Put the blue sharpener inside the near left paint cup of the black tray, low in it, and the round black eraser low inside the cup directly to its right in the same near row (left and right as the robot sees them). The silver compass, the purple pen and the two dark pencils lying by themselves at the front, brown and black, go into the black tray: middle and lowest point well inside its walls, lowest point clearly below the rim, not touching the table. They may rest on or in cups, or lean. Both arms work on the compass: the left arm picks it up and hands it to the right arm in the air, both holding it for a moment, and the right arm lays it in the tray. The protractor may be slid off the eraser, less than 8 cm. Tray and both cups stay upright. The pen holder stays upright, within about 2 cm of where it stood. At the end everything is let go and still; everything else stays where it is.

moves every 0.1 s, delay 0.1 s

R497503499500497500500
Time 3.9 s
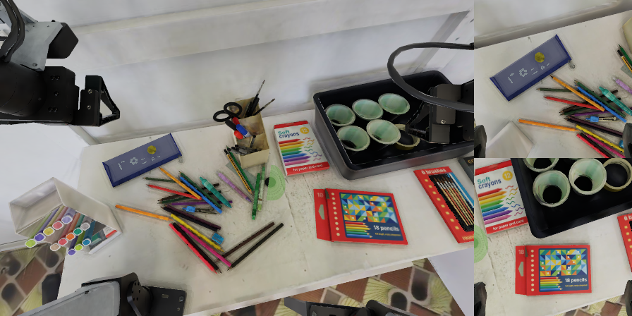C559 R575566301503589545599502490098 L438564312504588548600499493098

R494505497500494500500
R486510494500487499488
R478511492502480498488
R471511491504474498485
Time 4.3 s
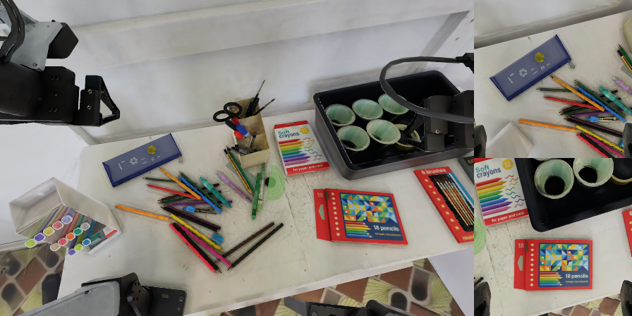C559 R574570299501591542600501495090 L438564312504588548600499493098

R468512491504471499491
R468513491504470499487
R468514491503469499491
R467514491504469499488
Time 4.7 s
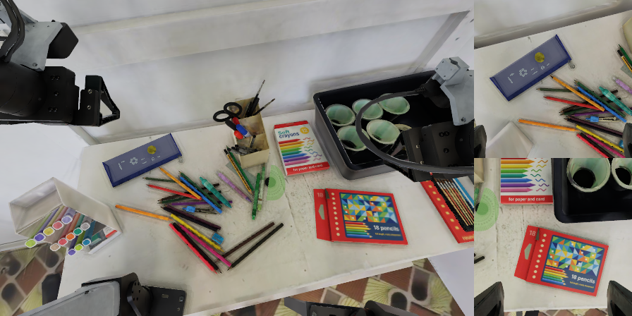C559 R566577296491591540598501520072 L438564312504588548600499493098

R467514491504469499491
R467514490504469500488
R468514490504469500492
R468515491504469500489
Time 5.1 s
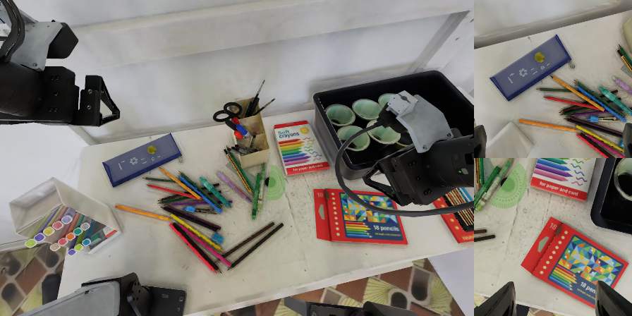C559 R557584292481592535588500547056 L438564312504588548600499493098

R468515491504469500492
R468515490504469500489
R469515490504470501493
R469514489504470501486
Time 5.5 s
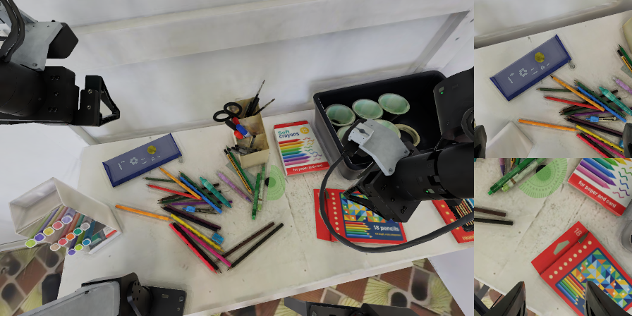C559 R548591289472592527570500571041 L438564312504588548600499493098

R469515489504470501488
R469515489504470501494
R470515489504470501500
R470515489503470502491
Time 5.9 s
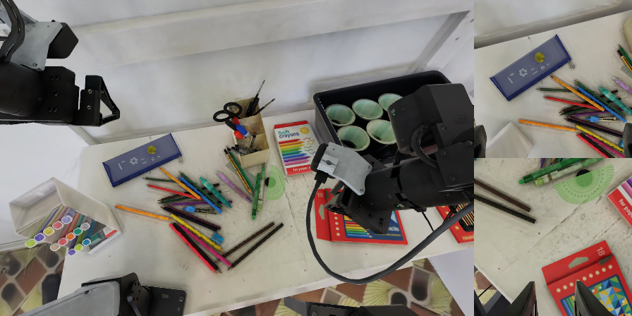C559 R540598285467593518547500588029 L438564312504588548600499493098

R469516489502471502491
R469518489501471502500
R469519488501471502500
R469519487501471502500
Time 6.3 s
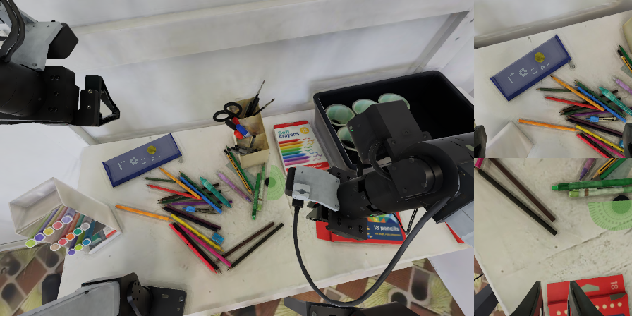C559 R531605281463593508519499598020 L438564312504588548600499493098

R469518487501471502500
R469518487500472502500
R470518487500472501500
R470518486500472501500
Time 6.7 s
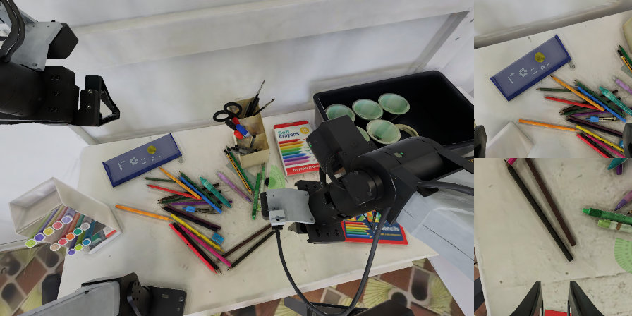C559 R522612277464593497490500599020 L438564312504588548600499493098

R471517486500472502500
R471518486500472502500
R471518486499472502500
R475520487499476502500
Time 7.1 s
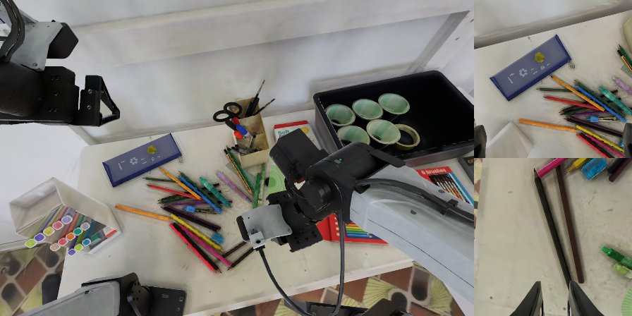C559 R513618273468594486462501592020 L438564312504588548600499493098

R480520491500481502500
R485517493500486503500
R488515492499488502500
R491512493499491502500
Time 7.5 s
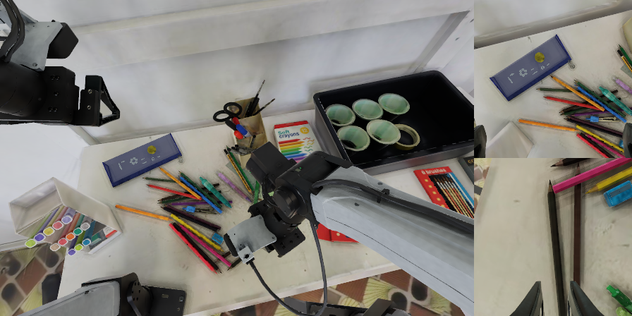C559 R508625271471594480446501584020 L438564312504588548600499493098

R493510495499493502500
R495509496499496502500
R495509496499496502500
R495509496499497502500
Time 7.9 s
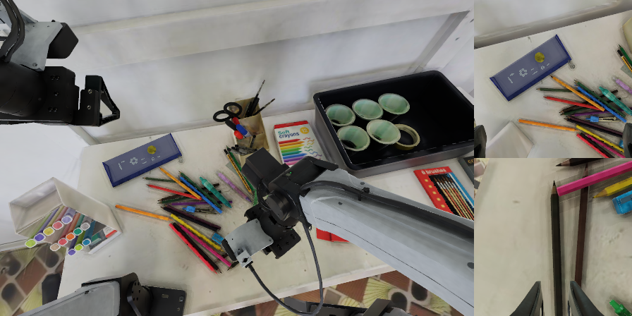C559 R507629271472594479442501581020 L438564312504588548600499493098

R496509496498497502500
R496508496498497502500
R496505496499497502500
R496502496499498502500
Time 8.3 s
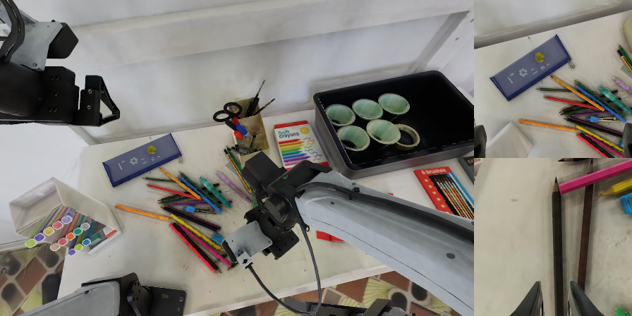C559 R507632271473594479441501581020 L438564312504588548600499493098

R495500496499498502500
R495499497499498502500
R495499497499498502500
R495499497499498502500
R496499498
R496500499
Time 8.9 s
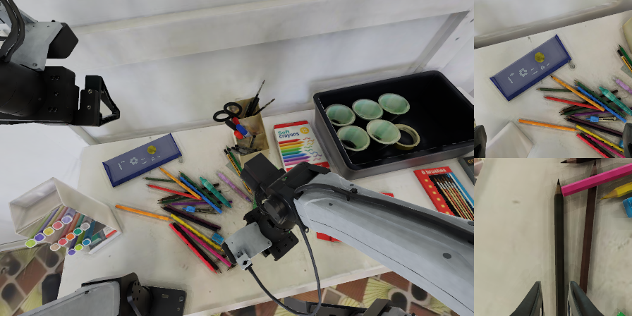C559 R507632270473594478440502580020 L438564312504588548600499493098

R497500499
hold
hold
hold
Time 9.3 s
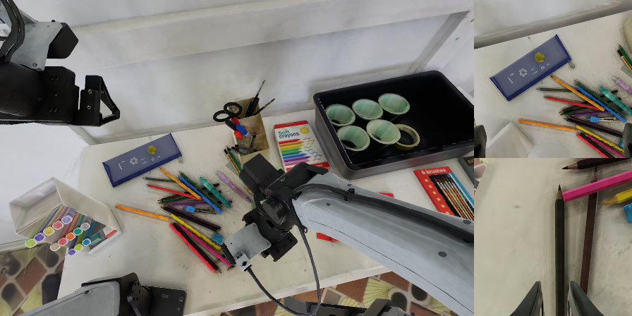C559 R506632269472593477440502580020 L438564312504588548600499493098

hold
R499503502
R499507502501500501500
R499512501
R502515498
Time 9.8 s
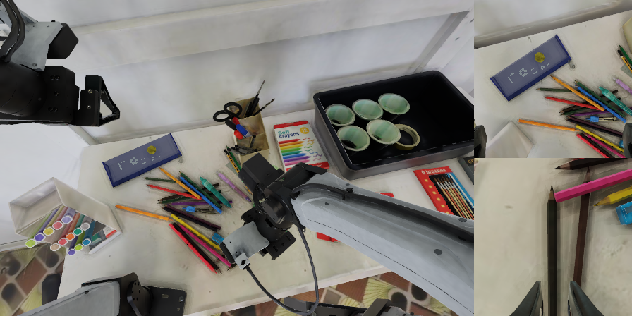C559 R505633271470593479440499580020 L438564312504588548600499493098

R503515497
R503512497
R502510498
R503510497
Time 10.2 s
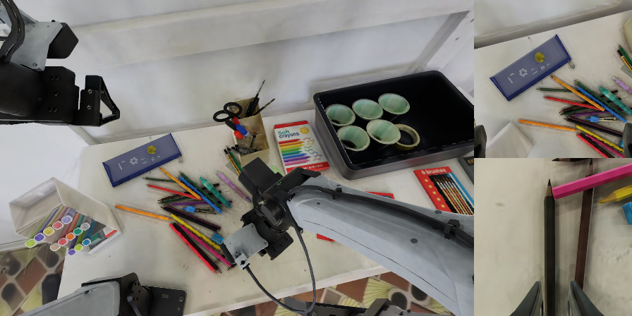C559 R505637271470593479439499580020 L438564312504588548600499493098

R503510497
R503509497
R503509497
R503506497
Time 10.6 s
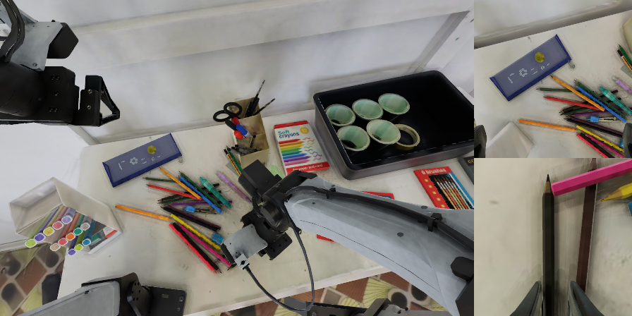C559 R504639271470593479439499580020 L438564312504588548600499493098

R504504496
R503503497
R503503497
R503502498
R503502497
R502502498
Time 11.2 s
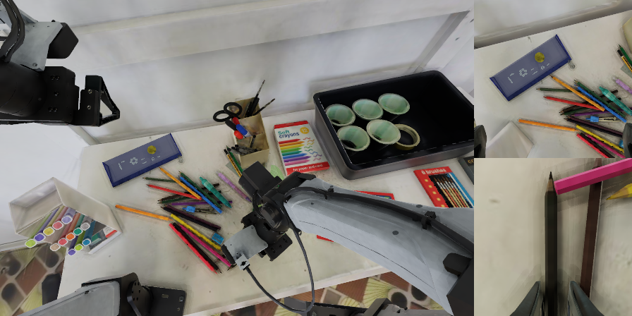C559 R505640271470593478439499580020 L438564312504588548600499493098

R502501499
hold
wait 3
R501501499500500500480
R501501500500500500480
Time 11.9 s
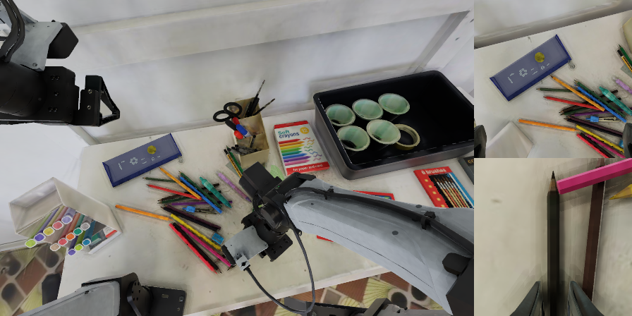C559 R505640270470593477439500580014 L438564312504588548600499493098

R501501502501500500494
R501501502501500500494
R500501501501500500494
R498494503
R495487505
R501470507
R505453511
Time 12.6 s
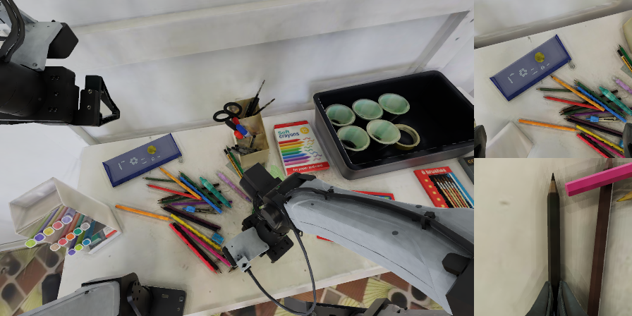C559 R506640268472593474439504579007 L438564312504588548600499493098

R502451518507500504494
R501458523509500506494
R500473518507500504494
R499482514506500503494
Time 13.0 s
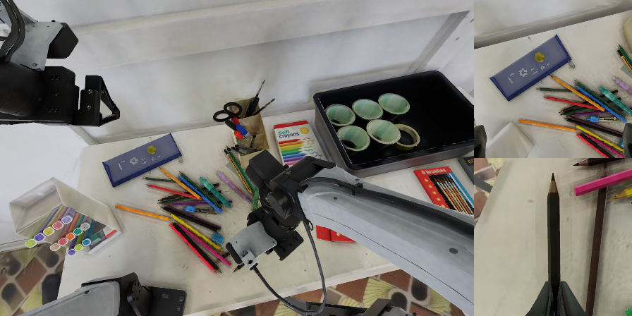C559 R509630269473592473439505579007 L438564312504588548600499493098

R496485513506500503494
R496485513506500503494
R496485513506501503494
R496485513506501503494
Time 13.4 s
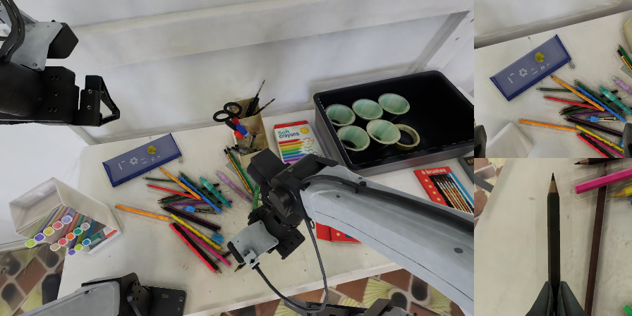C559 R509629269472592474438504579007 L438564312504588548600499493098

R497488510505501502494
R499493506
R500498503
hold
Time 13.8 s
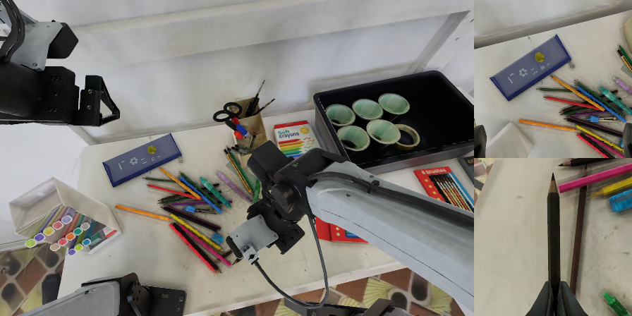C559 R508626272470593478439499579007 L438564312504588548600499493098

hold
hold
R506497505500503500494
R512495510501505500494
R521491517503509500494
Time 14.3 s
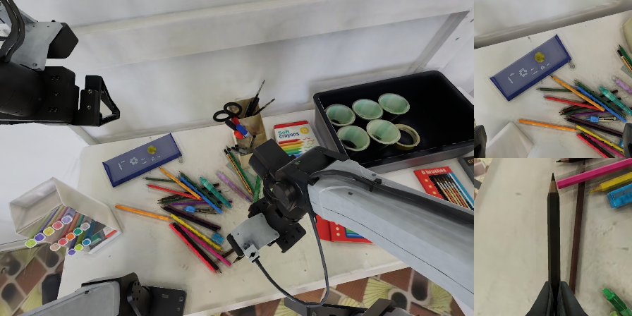C559 R510625273470593479441500580007 L438564312504588548600499493098

R527488522504511500494
R529487523504512500494
R530489524504512500494
R531490524504512499494
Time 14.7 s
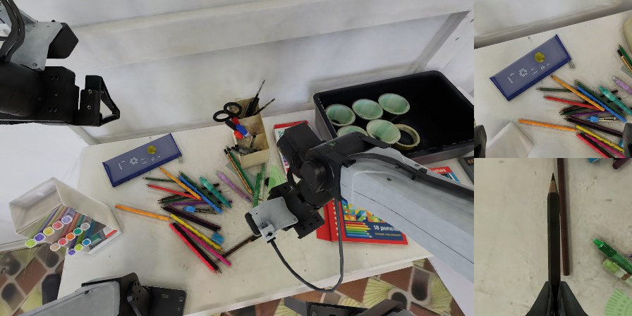C559 R519621281468594486453497588007 L438564312504588548600499493098

R532490525505512499494
R521493517504508499494
R522493517503508499494
R525493519503510500494
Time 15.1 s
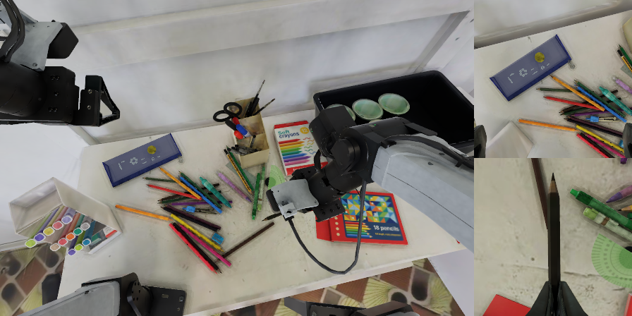C559 R528618289467594495466493594007 L438564312504588548600499493098

R532492524504512500494
R522496516502508499494
R522497516502508499494
R525498519501510499494
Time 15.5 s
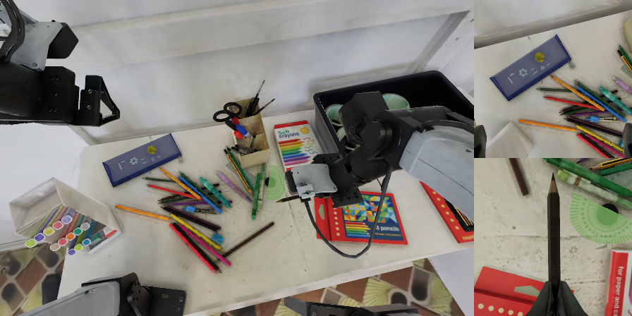C559 R537615296467594505479488597007 L438564312504588548600499493098

R532498524501513499494
R522502517500509500494
R522503516500509500494
R525502519500511500494
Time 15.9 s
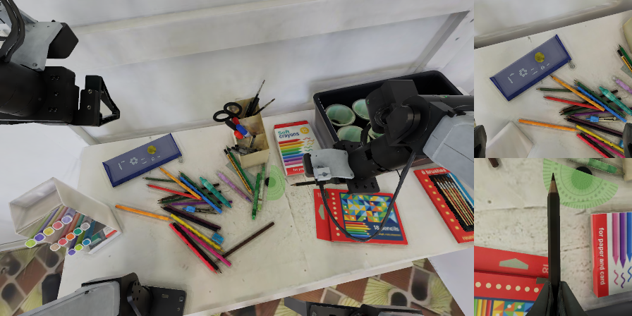C559 R547613302469594512492484598007 L438564312504588548600499493098

R531501526501513500494
R522503519501510500494
R522504519501510500494
R526504522501512501494
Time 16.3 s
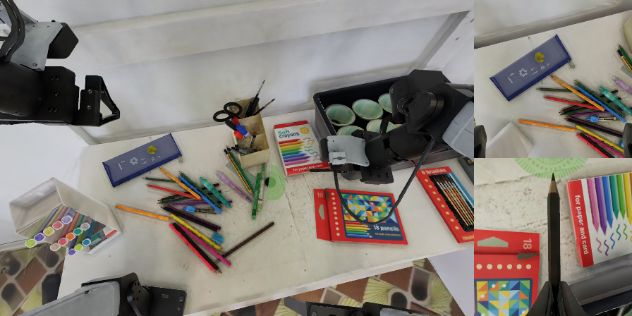C559 R555611309471594519503481598007 L438564312504588548600499493098

R533503528502515501494
R522505519500511501494
R521505519500512501494
R525505522501513501494
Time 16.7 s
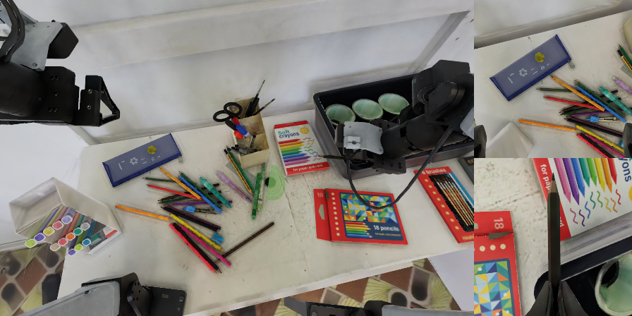C559 R564610316474593526515478596007 L438564312504588548600499493098

R533506527501516501494
R523508518500512501494
R523508519500512501494
R526508522501514501494
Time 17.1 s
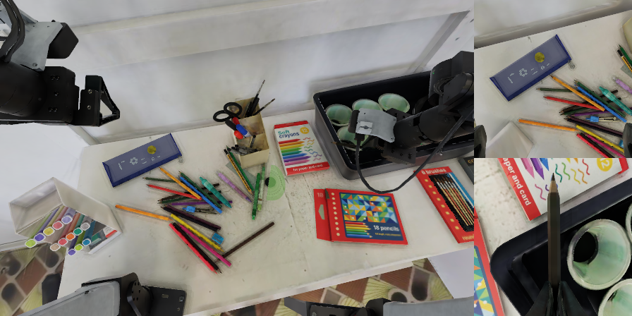C559 R573610322478592532527474593007 L438564312504588548600499493098

R534508528502517501494
R536510527501518502494
R536511527501518502494
R535511527501518502494
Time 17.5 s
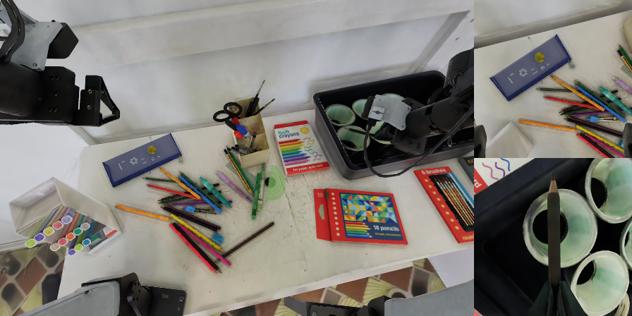C559 R584610331484590540541470586007 L438564312504588548600499493098

R535512526501518502494
R536512527501518502494
R536513526502518502494
R537513526502518502494
